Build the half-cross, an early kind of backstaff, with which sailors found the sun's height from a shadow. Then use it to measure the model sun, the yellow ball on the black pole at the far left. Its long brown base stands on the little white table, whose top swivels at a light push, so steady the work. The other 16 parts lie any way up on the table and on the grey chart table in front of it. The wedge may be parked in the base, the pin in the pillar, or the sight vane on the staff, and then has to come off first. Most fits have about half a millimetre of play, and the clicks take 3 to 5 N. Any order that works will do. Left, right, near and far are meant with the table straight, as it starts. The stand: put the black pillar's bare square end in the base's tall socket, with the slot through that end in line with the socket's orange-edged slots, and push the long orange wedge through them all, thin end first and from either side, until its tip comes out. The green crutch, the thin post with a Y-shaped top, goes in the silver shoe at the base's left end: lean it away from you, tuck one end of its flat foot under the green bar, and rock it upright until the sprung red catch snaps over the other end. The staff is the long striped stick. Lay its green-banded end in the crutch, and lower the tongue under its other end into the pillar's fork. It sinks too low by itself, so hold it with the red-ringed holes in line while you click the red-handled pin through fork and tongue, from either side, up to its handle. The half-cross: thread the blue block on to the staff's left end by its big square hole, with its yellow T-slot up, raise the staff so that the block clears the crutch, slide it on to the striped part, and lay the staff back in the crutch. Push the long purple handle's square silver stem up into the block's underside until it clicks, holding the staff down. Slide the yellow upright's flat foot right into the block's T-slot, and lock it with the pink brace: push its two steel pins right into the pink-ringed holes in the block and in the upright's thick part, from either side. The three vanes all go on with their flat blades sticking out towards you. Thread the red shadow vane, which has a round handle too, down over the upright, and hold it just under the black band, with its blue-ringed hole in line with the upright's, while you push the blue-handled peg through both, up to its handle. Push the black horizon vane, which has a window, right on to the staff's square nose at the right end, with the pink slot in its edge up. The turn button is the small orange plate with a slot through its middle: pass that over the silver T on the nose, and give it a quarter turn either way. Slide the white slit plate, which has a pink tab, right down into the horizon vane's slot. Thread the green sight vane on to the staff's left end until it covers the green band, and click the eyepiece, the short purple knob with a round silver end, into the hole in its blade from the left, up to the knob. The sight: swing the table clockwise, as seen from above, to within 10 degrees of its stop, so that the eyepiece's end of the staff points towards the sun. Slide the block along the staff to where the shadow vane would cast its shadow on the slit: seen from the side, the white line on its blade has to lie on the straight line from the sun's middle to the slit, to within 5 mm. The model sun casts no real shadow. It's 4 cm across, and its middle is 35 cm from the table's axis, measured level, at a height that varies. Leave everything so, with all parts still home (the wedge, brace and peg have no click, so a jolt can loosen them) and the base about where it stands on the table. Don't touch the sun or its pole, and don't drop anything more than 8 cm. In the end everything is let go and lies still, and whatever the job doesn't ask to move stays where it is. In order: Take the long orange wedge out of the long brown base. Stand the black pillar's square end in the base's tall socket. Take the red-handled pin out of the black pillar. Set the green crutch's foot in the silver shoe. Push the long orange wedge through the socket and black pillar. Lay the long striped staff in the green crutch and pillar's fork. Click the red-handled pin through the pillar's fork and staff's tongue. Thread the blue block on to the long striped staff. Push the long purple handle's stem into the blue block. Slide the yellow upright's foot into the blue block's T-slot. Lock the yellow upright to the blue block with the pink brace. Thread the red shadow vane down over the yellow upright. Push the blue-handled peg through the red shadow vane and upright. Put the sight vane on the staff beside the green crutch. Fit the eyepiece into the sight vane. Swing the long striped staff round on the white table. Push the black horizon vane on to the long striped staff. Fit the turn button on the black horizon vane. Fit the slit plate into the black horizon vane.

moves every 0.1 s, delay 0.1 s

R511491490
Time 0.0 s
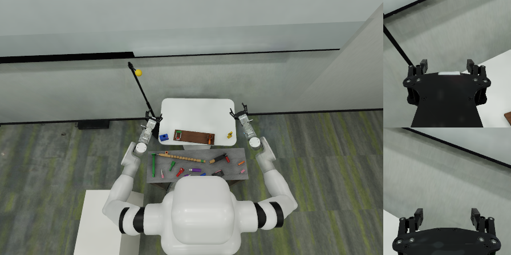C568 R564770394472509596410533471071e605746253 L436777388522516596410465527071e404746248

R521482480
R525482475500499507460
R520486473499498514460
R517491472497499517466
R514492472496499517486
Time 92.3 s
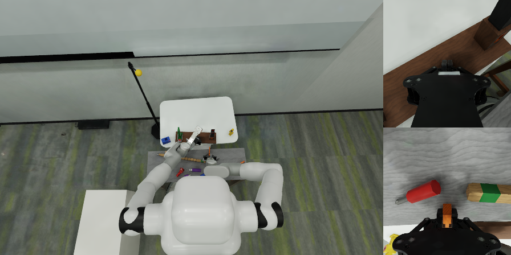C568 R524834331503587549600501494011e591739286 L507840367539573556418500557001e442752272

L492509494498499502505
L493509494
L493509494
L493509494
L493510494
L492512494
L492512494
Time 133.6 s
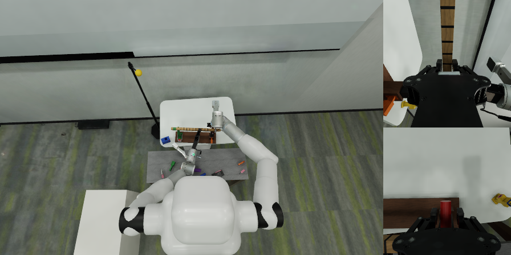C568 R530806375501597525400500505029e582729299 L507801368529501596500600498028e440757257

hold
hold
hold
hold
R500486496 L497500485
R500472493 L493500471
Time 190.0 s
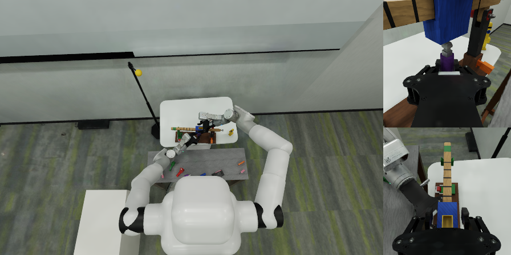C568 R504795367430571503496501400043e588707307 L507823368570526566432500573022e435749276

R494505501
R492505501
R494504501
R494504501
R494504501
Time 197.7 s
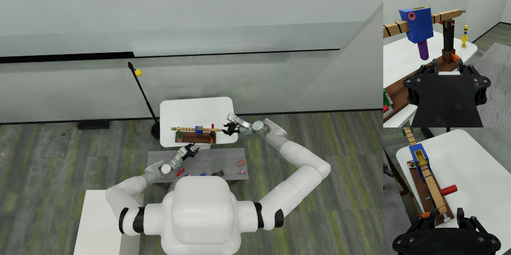C568 R548793365438571533454501411029e619701284 L502813343570527566432498573035e406744262

R524516500500507500500
R533523499500509499500
R521515498499505500500
R519518498499506500500
R521522501500508500500
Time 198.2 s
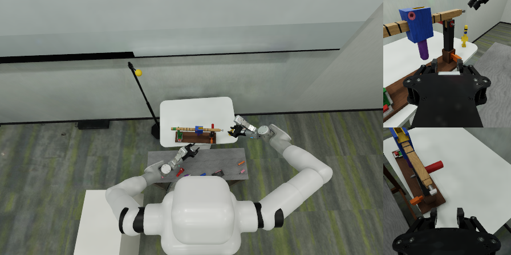C568 R558800366442571541444502417029e621704281 L501813343570528566432498573035e406744262

R526529499499509500500
R516519499499505500500
R510520500499506500500
R507521504500507501500
R507524502500507500500
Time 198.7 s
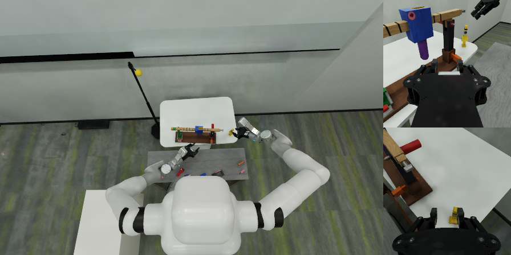C568 R567812367448571548433501425029e620708281 L501813343570528566432498573035e406744262

R506519503500505500500
R503515502500504501500
R502508502e498509498
R499507501499502500500
R498508502499503500500
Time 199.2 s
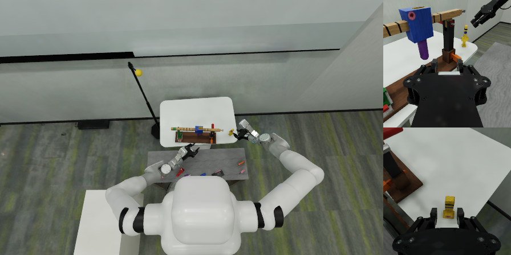C568 R570818369452571551428501430029e617713282 L501813343570528566432498573035e406744262

R498508502500503501500
R497507502
R499507503500502500500
R498507504500503500500
R497505503
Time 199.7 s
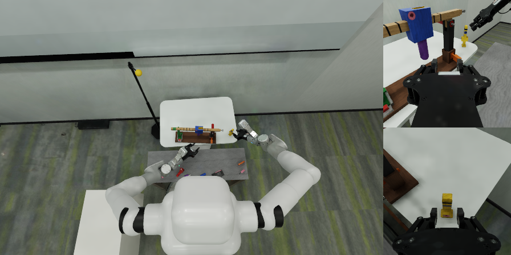C568 R570822370454571553425501434029e616715282 L501813343570528566432498573035e406744262

R498502500
R498500501
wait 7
R497506503500501500500
R495511506500502501500
R493512506
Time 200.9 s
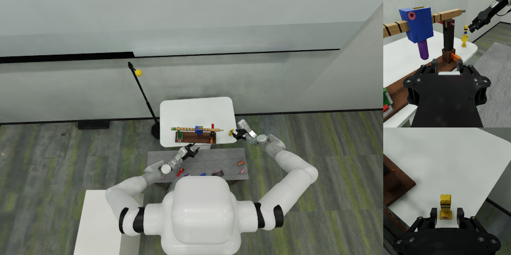C568 R569824372455571554424501435029e614717283 L501813343570528566432498573035e406744262

R495508504
R495506503
R495505504
R495506503
R496505503
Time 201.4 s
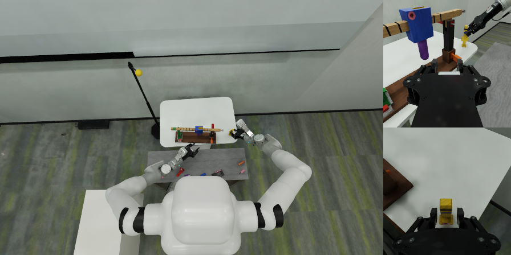C568 R567828374455571554424501436029e610721286 L501813343570528566432498573035e406744262

R496505503
R496505504
R496503503
R498502501500501500470
R499500500500501500470
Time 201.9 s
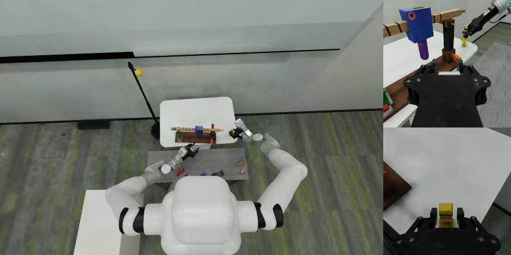C568 R565830376455570555423501436018e608723287 L501813343570528566432498573035e406744262

R499500498500500500482
R500500499500500500484
R502500499500500500484
R501500500500500500484
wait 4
R500485500 L489494491
R500470501500501500490 L479488482
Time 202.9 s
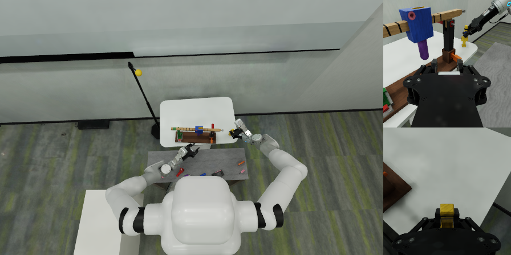C568 R565829374455571554423500436016e610721286 L500812342570527566432498573035e404742260

R502470504 L481490484
R500462503501505500490 L482482484501504501509
R498451501501509500490 L475474483502508503509
R491439501501510501490 L471471487502512507506
R489440500501511500490 L476468493503515509500
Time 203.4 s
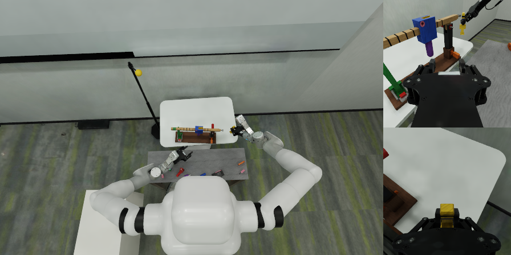C568 R564809375462571559416500446016e618711281 L487803333574531559440494579044e391731256

R481442498502511500490 L479465502503515510500
R477444496501511501490e510490486 L481465507502515511500
R469448493501511501490e505497493 L484463514502515511500
R465453492501512501490 L486463519502514511500
R461468489500511501490 L491468522501511510500
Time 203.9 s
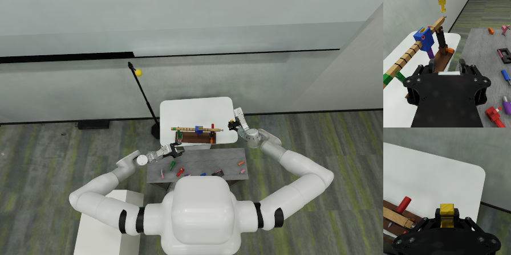C568 R554783372478571567405501468016e622706278 L477788335580546538466483593044e382716258

R461475493501510501490 L495473522500509509500
R461480493500509501490 L498477520500508509500
R460490493500509501490 L499479523500507509500
R458497495501510501490 L501482525499507509500
R457504493500510501490 L501483526499507509500
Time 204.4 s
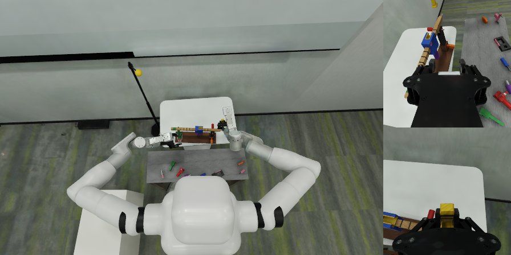C568 R537776370493570571401501488016e613712287 L476778344576561524484482597044e383711266

R460513494499509501490 L505487528497507511500
R464521496499509501490 L508491531496507512500
R473520497499507500490 L509492526497505509500e522502532
R475514496500503500490 L510502525496504510500e528502533
R477509499500502500490 L516509527494504512500
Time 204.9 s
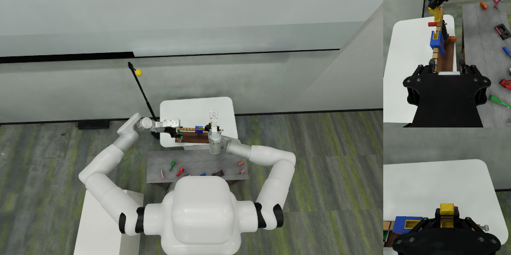C568 R522782369502570571400500503016e598721296 L479776357564576511497488599044e394711282

R482507499 L516506523495504509500
R491503499 L514513518495502508500
R499501499 L515523516494501509500
L520525513494502509500
L516525510496501505500
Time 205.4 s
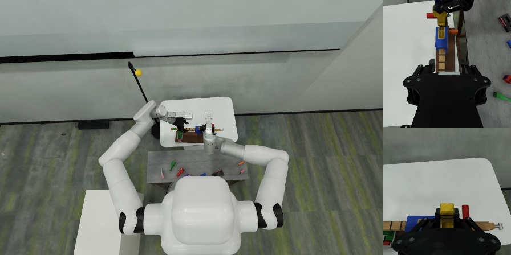C568 R518784369503571571400500504016e593723298 L488784365552585500504498600044e411712297

Re499492505 L513523507
Re499490506 L509522503
R500497502 L509519501
R499497502 L507515501
L505510500
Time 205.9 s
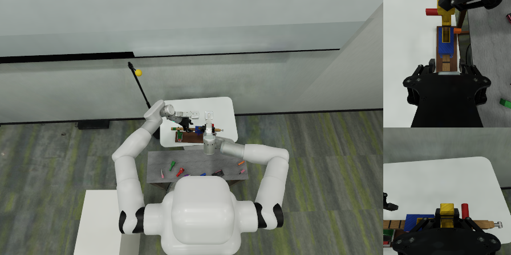C568 R518784368503571570400501504016e593721300 L494793368551586498504500600044e422714301

L503508500
Re499491505 L503508500e506497503
Re499490506 L503509500e507497503
R500497502 L502508501
R499498502 L503506501
